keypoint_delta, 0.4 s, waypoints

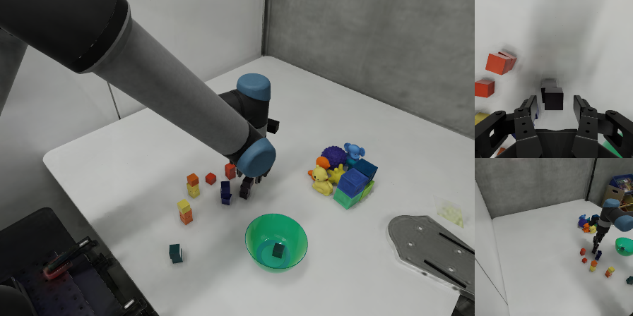R 41 612 583, 0 100 0, 89 0 -47, 47. Camera 707, 1 68 73, 100 -1 0

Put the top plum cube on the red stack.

R499518500503501497494501501
